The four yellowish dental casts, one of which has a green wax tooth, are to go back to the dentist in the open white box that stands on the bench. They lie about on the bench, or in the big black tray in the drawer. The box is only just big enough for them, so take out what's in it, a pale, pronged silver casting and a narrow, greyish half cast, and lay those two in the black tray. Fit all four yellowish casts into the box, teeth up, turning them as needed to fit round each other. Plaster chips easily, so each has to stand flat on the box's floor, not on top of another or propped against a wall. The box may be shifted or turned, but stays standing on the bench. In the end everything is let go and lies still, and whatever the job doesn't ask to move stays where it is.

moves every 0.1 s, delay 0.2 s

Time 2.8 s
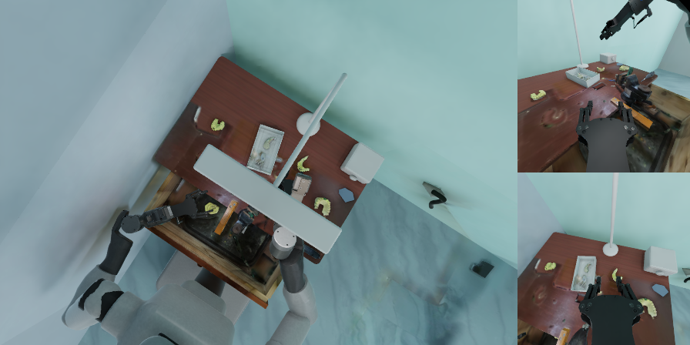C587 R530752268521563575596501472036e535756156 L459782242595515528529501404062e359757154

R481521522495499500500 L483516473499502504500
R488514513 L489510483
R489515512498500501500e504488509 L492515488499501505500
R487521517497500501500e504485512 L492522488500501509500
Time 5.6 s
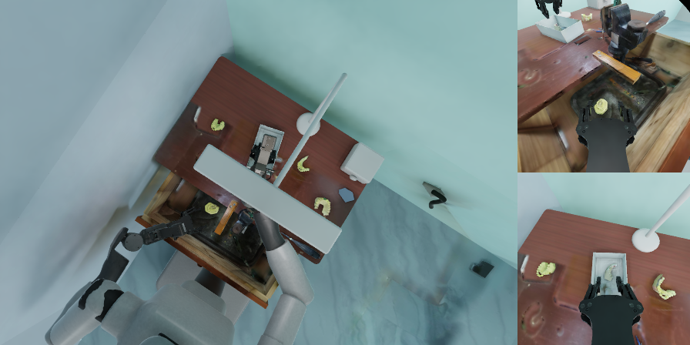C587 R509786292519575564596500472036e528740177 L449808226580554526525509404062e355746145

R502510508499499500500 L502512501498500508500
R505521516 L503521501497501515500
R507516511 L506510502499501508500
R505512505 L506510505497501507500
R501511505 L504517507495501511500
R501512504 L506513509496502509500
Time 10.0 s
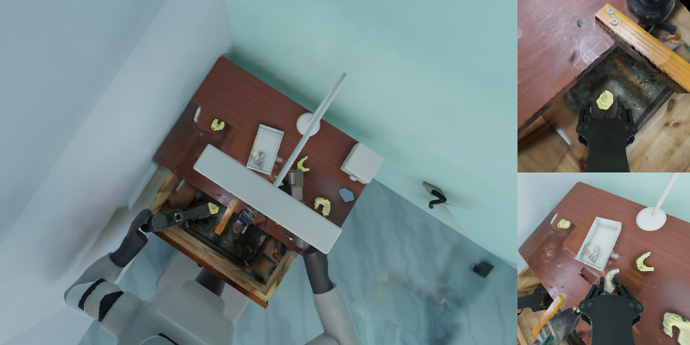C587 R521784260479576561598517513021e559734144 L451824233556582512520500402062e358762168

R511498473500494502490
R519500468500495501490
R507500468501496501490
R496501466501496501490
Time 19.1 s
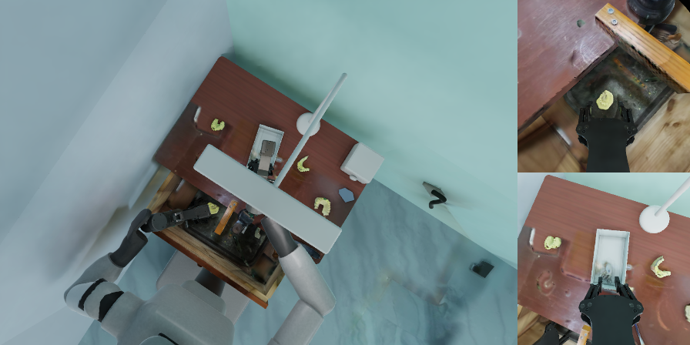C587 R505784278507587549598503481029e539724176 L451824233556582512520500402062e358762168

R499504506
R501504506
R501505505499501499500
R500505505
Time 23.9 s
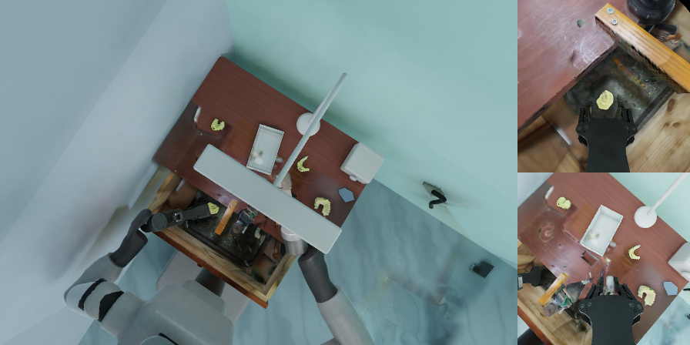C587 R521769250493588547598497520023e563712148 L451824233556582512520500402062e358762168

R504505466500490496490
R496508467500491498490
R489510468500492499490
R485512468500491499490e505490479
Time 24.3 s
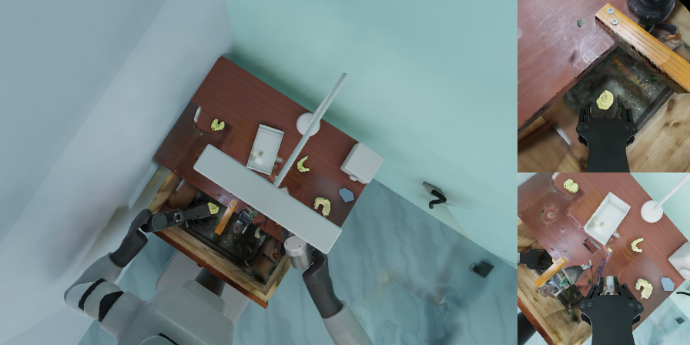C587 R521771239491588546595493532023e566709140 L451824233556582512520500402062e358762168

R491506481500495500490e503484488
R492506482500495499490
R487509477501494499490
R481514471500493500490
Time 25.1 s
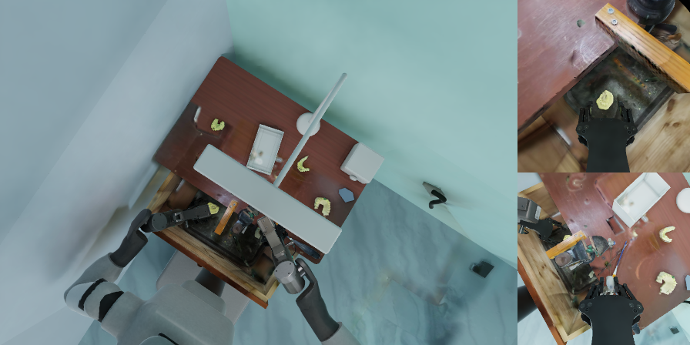C587 R511780219483588544587492548023e569708128 L451824233556582512520500402062e358762168

R487508484500495500490
R487510484499495501490
R484514481500494500490
R480519475500493501490
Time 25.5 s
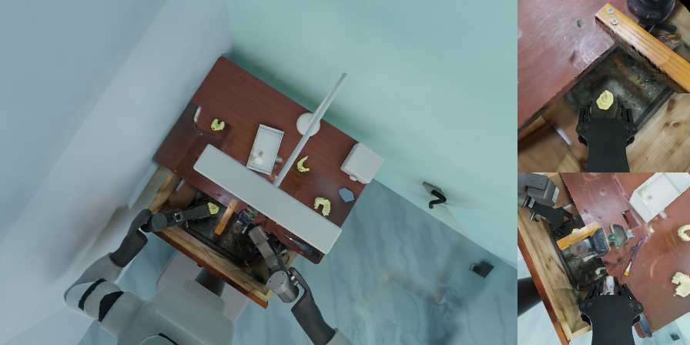C587 R505785211480588542584492554023e569708125 L451824233556582512520500402062e358762168

R487511485500496501490
R488514486499496501490
R485519485500493501490
R480525479499492502490
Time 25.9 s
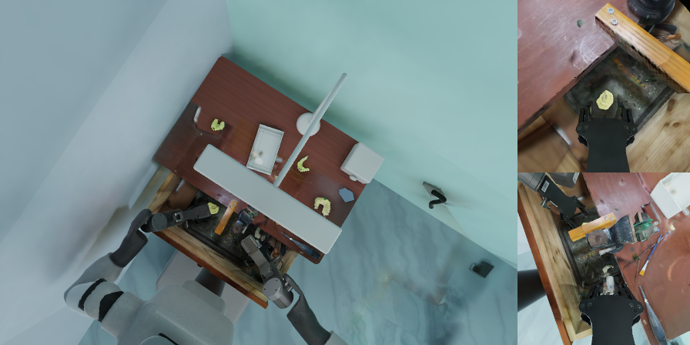C587 R500791204477588541579493560023e569710123 L451824233556582512520500402062e358762168

R488514488500495501490
R489517490499495501490
R488524492500493501490
R486532487498492501490
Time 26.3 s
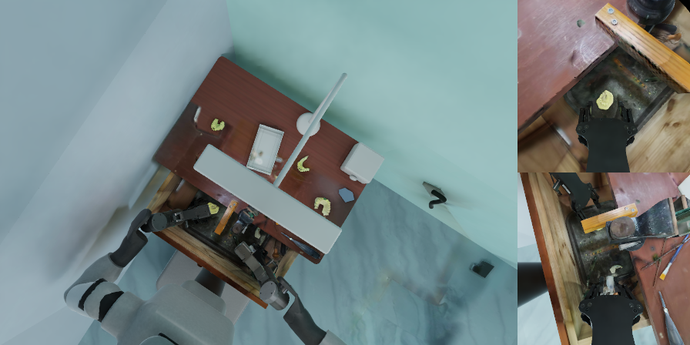C587 R494799198472588538574494567023e569713123 L451824233556582512520500402062e358762168

R492519493499495501490
R494520497499495501490
R494528500500494501490
R492535497499493501490e495518513
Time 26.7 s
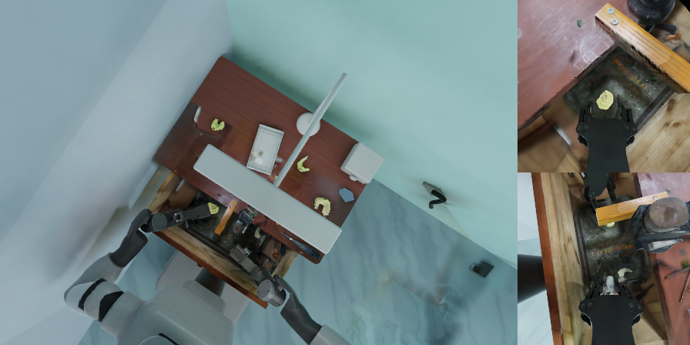C587 R489809195467588534567496574023e568717127 L451824233556582512520500402062e358762168

R496522499499496501490e496513507
R497521503499496501490
R497526507500494501490
R498529505499494501490
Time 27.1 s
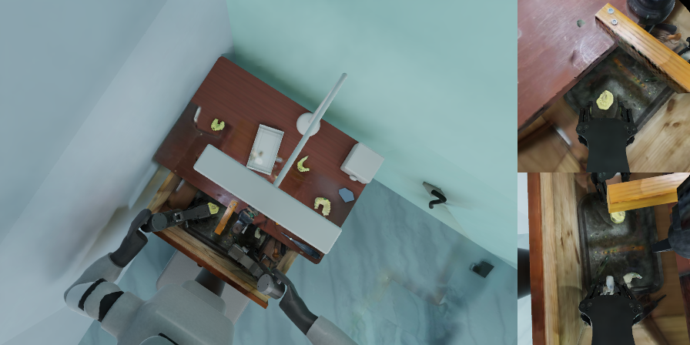C587 R486821195462587530560498580023e566722133 L451824233556582512520500402062e358762168

R499523505499496500490
R500518504
R500514502
R501512501e497510498
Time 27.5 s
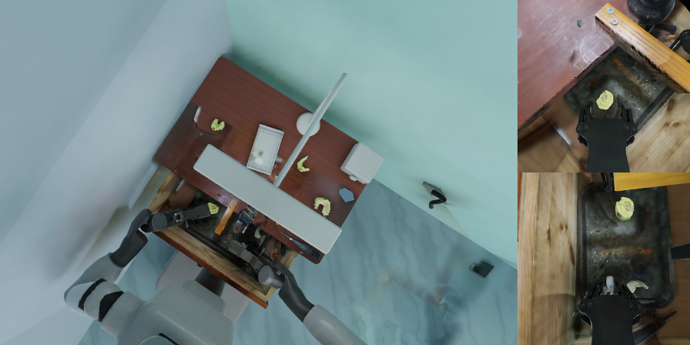C587 R485830196460587527555500584023e564726138 L451824233556582512520500402062e358762168

R501509502e498509498
R501507503
R501503504
R500503503
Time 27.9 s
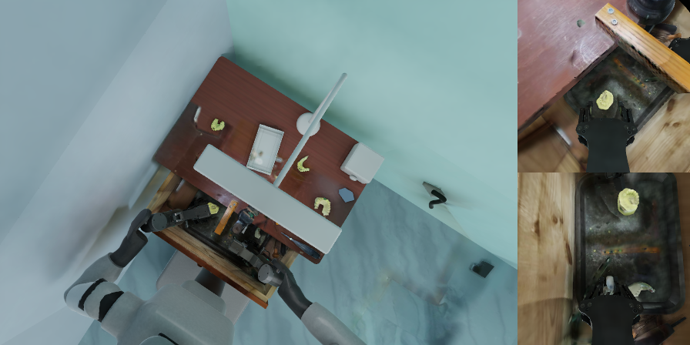C587 R485835195460588526555500584023e563729138 L451824233556582512520500402062e358762168

R499504503
R500506502
R500505502
R501503502
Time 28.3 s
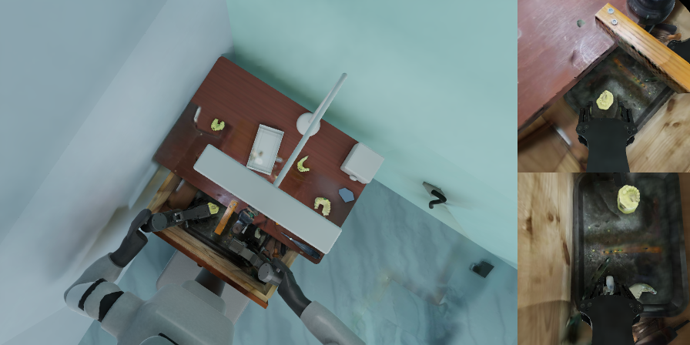C587 R485837195459588526555500584023e562730139 L451824233556582512520500402062e358762168

R500500503
R501500503
R501500503
R501500503
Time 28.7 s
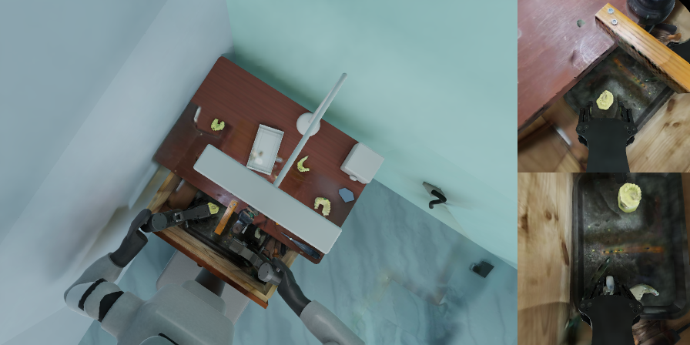C587 R485838196459587526555500584023e562731139 L451824233556582512520500402062e358762168

R501500502
R501500502
R501500502
R501500502
hold
hold
R501500501500500500514
R501500500500500500508
R501500500500500500506
R499499499
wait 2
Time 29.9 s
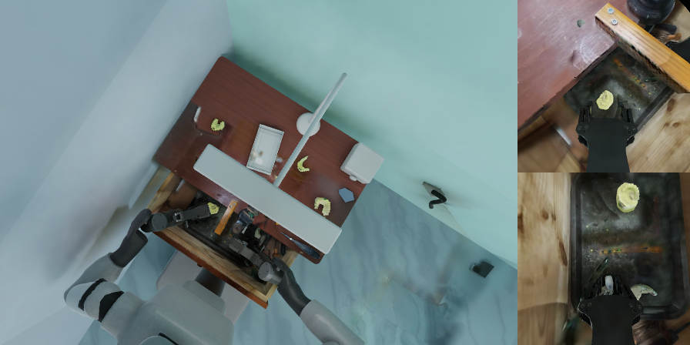C587 R486839196460588527555500584031e562731139 L451824233556582512520500402062e358762168

R499486499
R499473500
R501459501500504501500
R503450500501508501500
R504446498502511501500
R504446497501512501500e507491462
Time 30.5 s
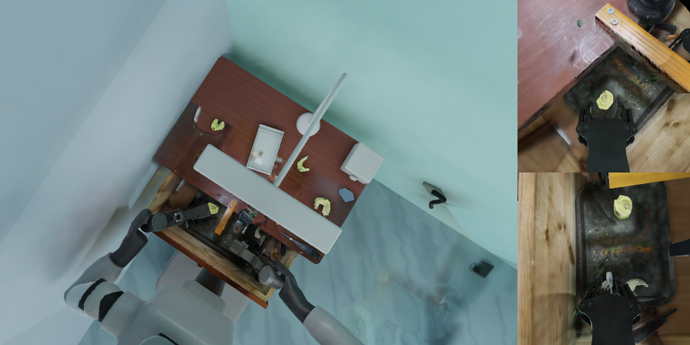C587 R487827195461588528558501581031e565726134 L451824233556582512520500402062e358762168

R509450502501514501500e504495464
R513452508502516501500
R520461517502517500500
R524468525503517499500
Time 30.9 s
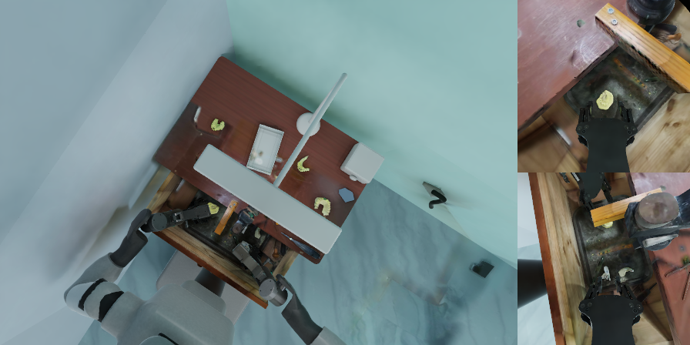C587 R490806195467587536574501568031e567721121 L451824233556582512520500402062e358762168

R526478528502515499500
R524485527501512499500
R525489525501511498500
R523491526501510499500
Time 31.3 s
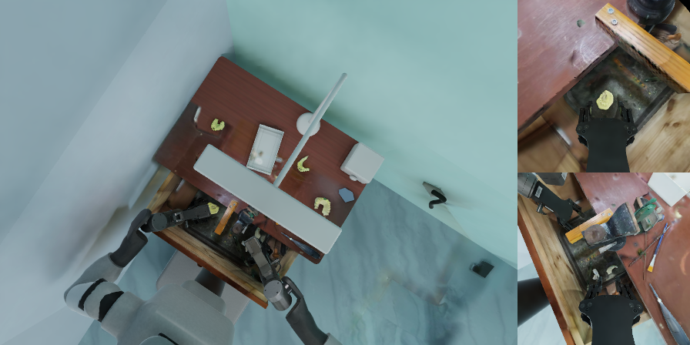C587 R500795204476587544587499549031e568719118 L451824233556582512520500402062e358762168

R524493527501511499500
R524494527501511498500
R523495527501510499500
R524495528501510499500
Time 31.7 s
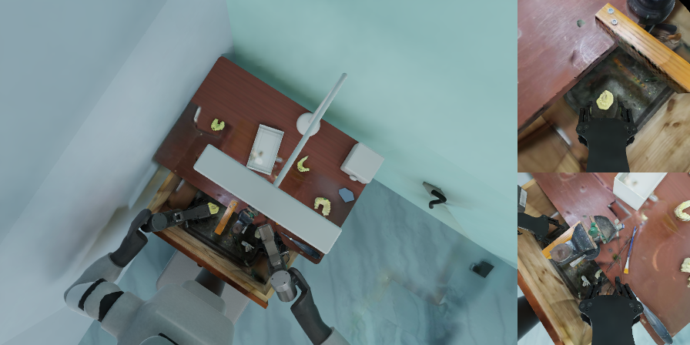C587 R510792214485587547594497534031e568719121 L451824233556582512520500402062e358762168

R525495528501510499500e498506513
R524495528501511499500e497507513
R524497527500512499500
R523497526501511500500
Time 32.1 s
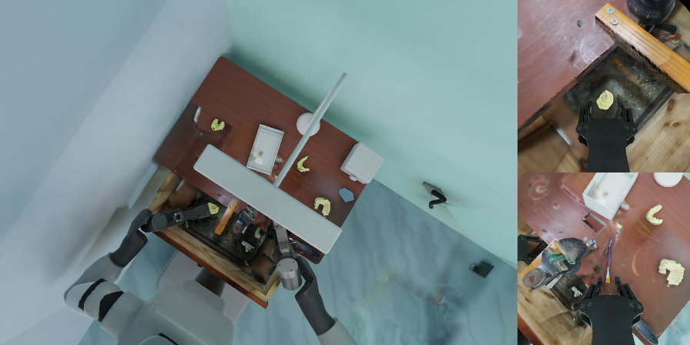C587 R520790225494587550598495520031e567720127 L451824233556582512520500402062e358762168

R525496526501512500500
R527495525501514500500
R520495521502511500500
R518497512502512501500
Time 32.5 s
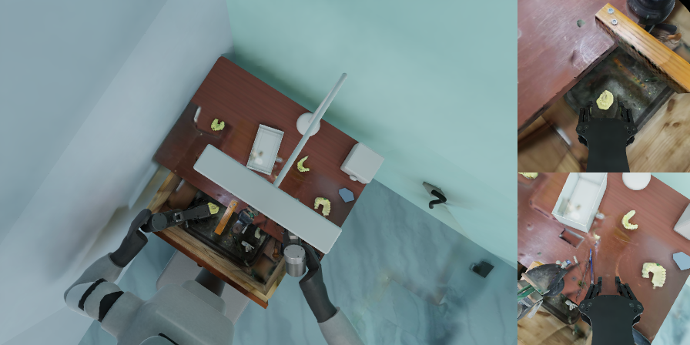C587 R530789235504586550600495502031e566722132 L451824233556582512520500402062e358762168

R519499507503516502500
R526499499504517502500
R527499492503514502500
R520499492502509501500e500507486
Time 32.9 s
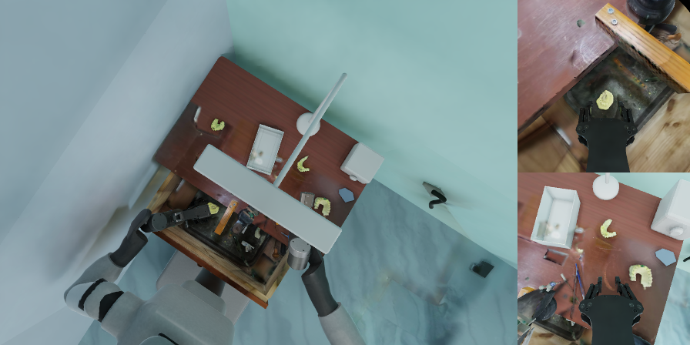C587 R539787240513584552598496481031e566723134 L451824233556582512520500402062e358762168

R514499495502507501500e500507489
R513500495502506501500
R514499494501505500500
R511499495501504500500
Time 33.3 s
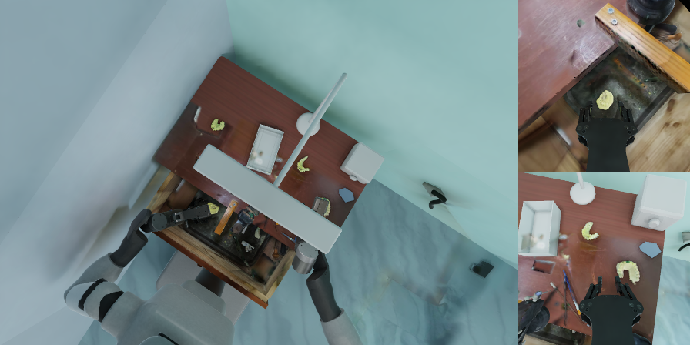C587 R547787237519583553595499468031e566724129 L451824233556582512520500402062e358762168

R509499497501503501500
R507500497501503501500
R507500498
R506500497500502500500
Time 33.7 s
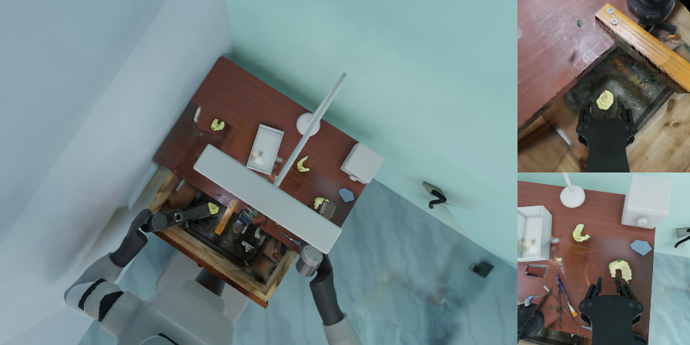C587 R552787235522582553593499462031e567724126 L451824233556582512520500402062e358762168

R506499498500503500500
R506500498
R503500499
hold
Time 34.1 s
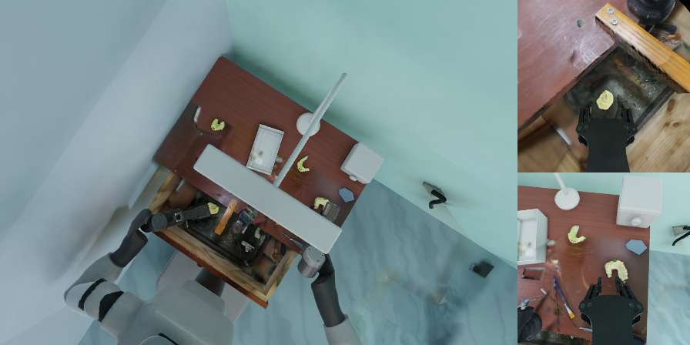C587 R554787234524582552592499460031e567724125 L451824233556582512520500402062e358762168

hold
hold
R503509504
R504516508500499500500
R502515506
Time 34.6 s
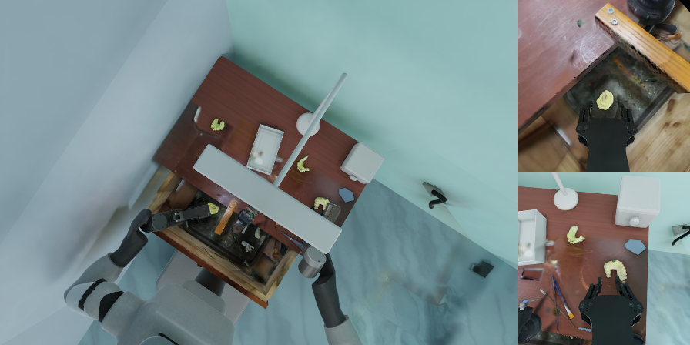C587 R555787235524582553591500459031e567724125 L451824233556582512520500402062e358762168

R501513503
R501513502
R501512501
R500508501
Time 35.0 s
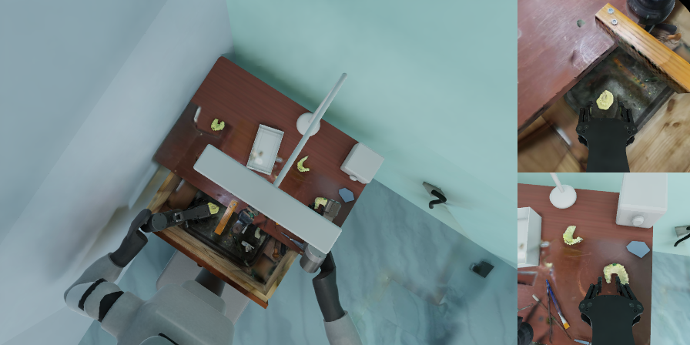C587 R556792237523582553592499460031e566726126 L451824233556582512520500402062e358762168

R499507501
R499508500
R499508500
R499508500
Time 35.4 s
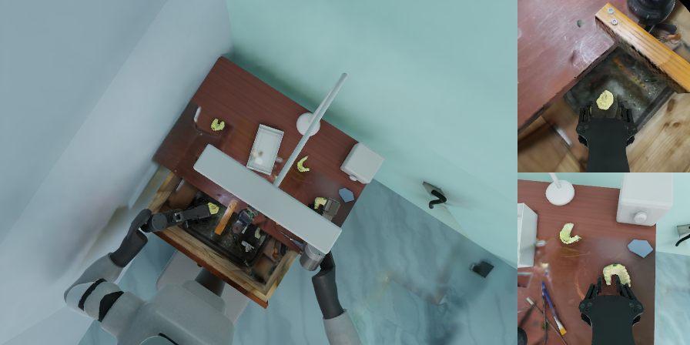C587 R557796237523582553592499460031e566727127 L451824233556582512520500402062e358762168

R499507500
R500504500500500500475
R500501500500500500475
R499501500500500500487
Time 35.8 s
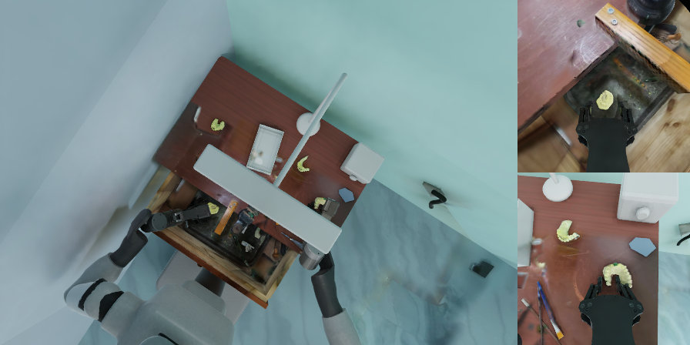C587 R557798237523582553592499460020e565728127 L451824233556582512520500402062e358762168

R499501500500500500495
R499501500500500500495
R499501500500500500494
hold
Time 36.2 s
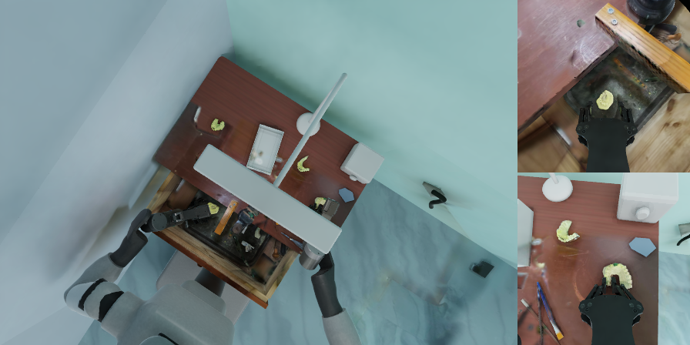C587 R557798237523582553592500460013e565728127 L451824233556582512520500402062e358762168

hold
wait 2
R500487499
R500474500
R495467511501497500490
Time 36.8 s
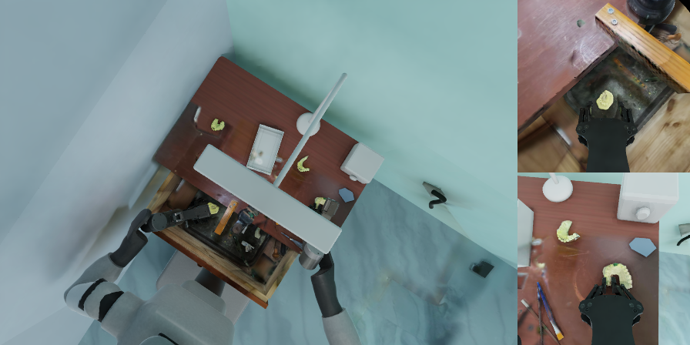C587 R556798237523582552592499460012e565727128 L451824233556582512520500402062e358762168

R488468519502495500490
R487473519502496500490
R486480522501495499490
R482485527501493499490
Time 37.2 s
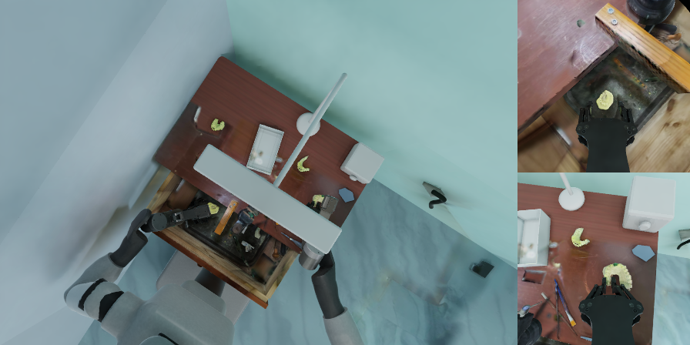C587 R552788241520582553593500464012e566725131 L451824233556582512520500402062e358762168

R481488526501494500490e493505524
R482491526500494500490e492507524
R480493528500493500490
R481494528501493500490
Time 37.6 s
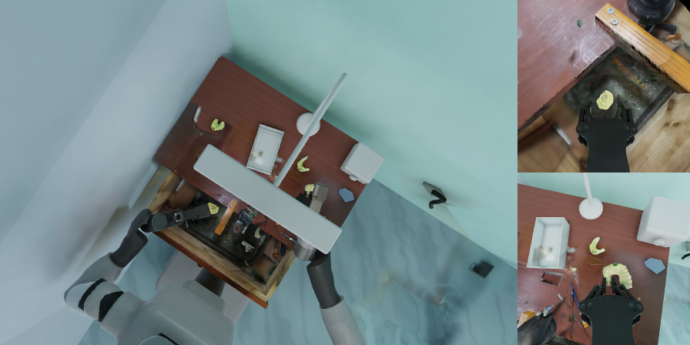C587 R545783250516582555596499473012e564725139 L451824233556582512520500402062e358762168

R482495528501493500490
R481498527500493500490
R481497526500494500490
R482497527501494500490
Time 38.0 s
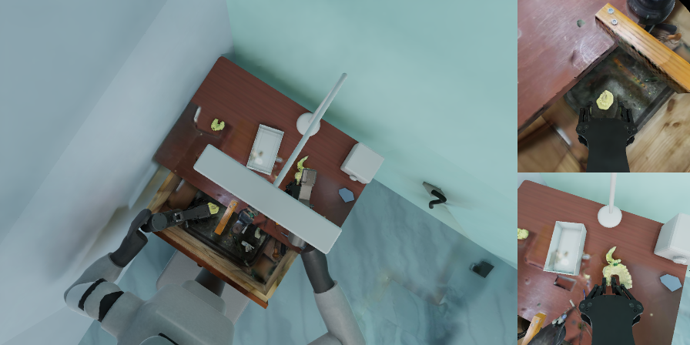C587 R534782263509582557599500485012e559726151 L451824233556582512520500402062e358762168

R481497528501493500490
R482498525500493500490
R482499526500493499490 L502508500
R481500528500493499490 L504515501
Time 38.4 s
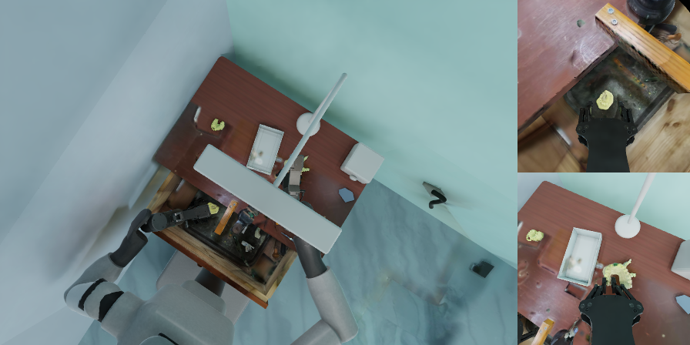C587 R527782272503582558600500494012e554725160 L451824233556582512520500402062e358762168

R481499526500494500490 L505517500499501500500
R483501526500494500490 L504514500
R483503527500494500490 L503513500
R484504524500494499490 L502512500
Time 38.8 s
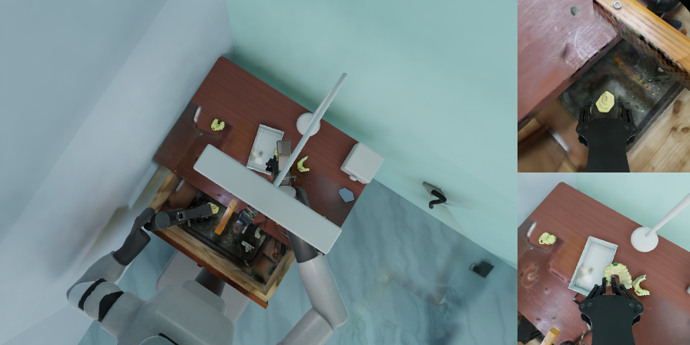C587 R518783283497582557600500505012e547723170 L452829233556582511519500402062e359763169

R492501515501497499490 L501507500
R495501512501498500490 L501505500
R493502513500497500490 L501505500
R492501513500497499490 L501506499
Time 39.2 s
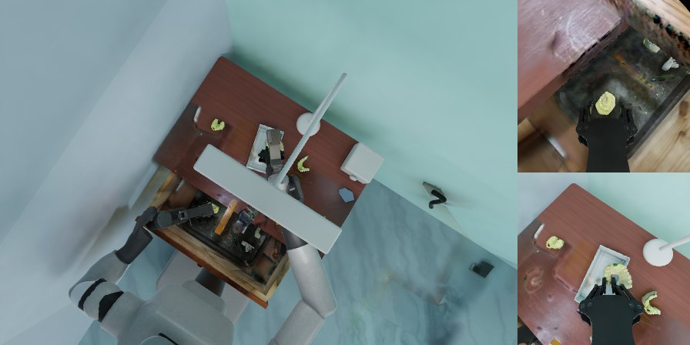C587 R511785291493582557599500512012e539721178 L453833233556582511519500402062e360764169

R495500511 L501505499
R497500509500499500490 L500504499
R497499507 L500503500
R499498507501499500490 L500503500
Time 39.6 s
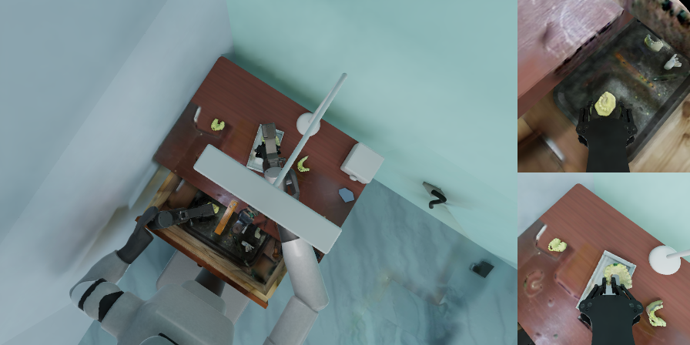C587 R507786296490582556599500517012e533720182 L453835233556582511519500402062e361764169

R498499507 L501502500
R498500506501498500490 L501502500
R497499506 L501502500
R500498504 L501502499500500500475
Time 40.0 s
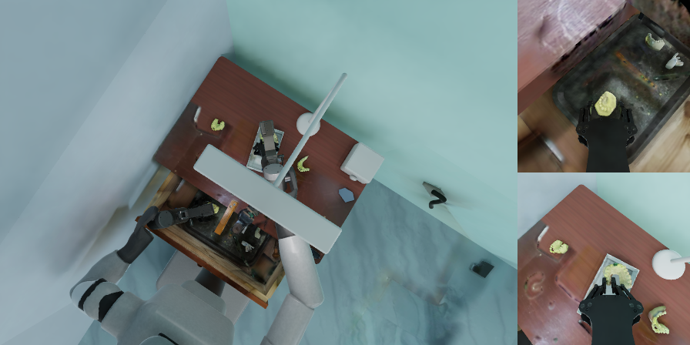C587 R506787298489582557598500519012e531719183 L453835233556582511519500402062e361764169

R501497502 L501501499500500500475
R502497501 L501500500500500500485
R502497501 L501500500500500500489
R501497501 L501500499500500500489
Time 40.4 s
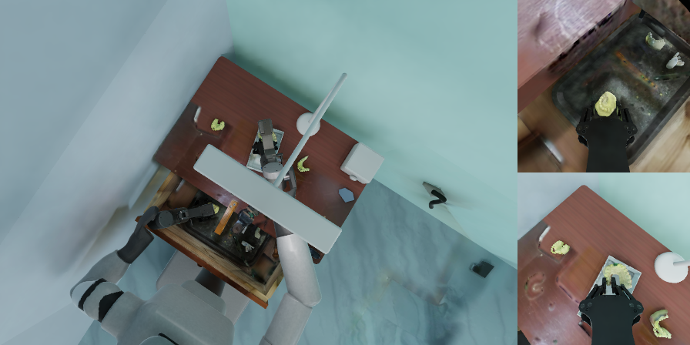C587 R505787298489582557598500519012e529719184 L453836233556582511519500402049e361765169

R501497502 L500501499500500500489
R501498501
hold
hold
hold
